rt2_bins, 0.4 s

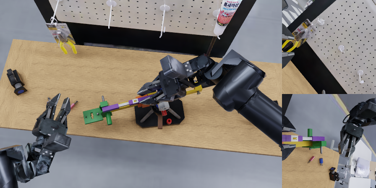R 434 15 368, -29 78 -55, 94 33 -1, 23. L 401 266 351, 99 -9 -11, -14 -78 -61, 23. Camera 136 -7 1164, 36 4 -93, 11 -99 0

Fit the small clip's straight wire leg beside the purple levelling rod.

0 134 111 140 128 128 128 198 135 133 87 120 166 119 198
